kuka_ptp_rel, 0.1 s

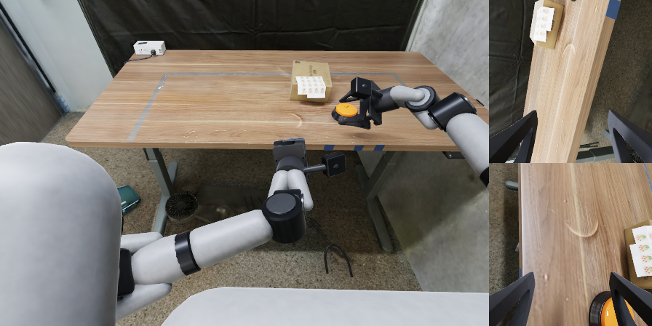R joints -25 37 -9 -83 -7 -12 -64, 655 -208 110, 44 65 -61, 85 -10 51, 66. L joints -14 25 -67 -124 -55 64 -9, 504 -53 92, 91 -23 -34, -39 -22 -89, 62. Torso joints 640. Base. Camera 68 59 507, 69 2 -72, 2 -100 0

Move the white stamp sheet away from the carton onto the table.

R: GRIP(65.6)
SET_base({forward 4.6, left -1.6, turn_left -0.05})
